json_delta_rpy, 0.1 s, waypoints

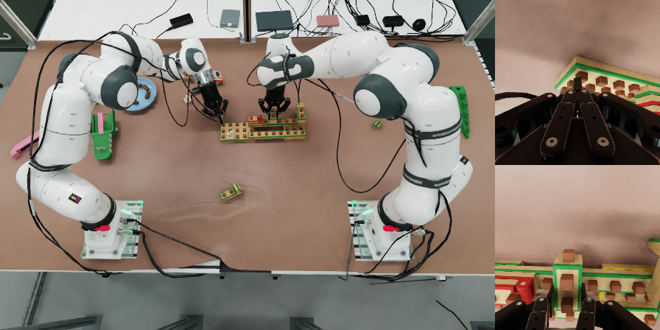R 442 -116 61, -27 2 -96, 5 -100 -4, 32. L 433 117 40, -61 -31 -73, 46 -89 -1, 0. Camera -268 -27 1087, 42 2 -91, 0 -100 -2

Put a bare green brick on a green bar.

{"right": {"position": {"x": 3.3, "y": -0.1, "z": 9.1}, "rotation": {"roll": -2.1, "pitch": -0.8, "yaw": 0.4}, "grip": 0.49}, "left": {"position": {"x": -1.3, "y": -2.4, "z": -21.3}, "rotation": {"roll": 0.1, "pitch": 0.0, "yaw": 1.4}}}
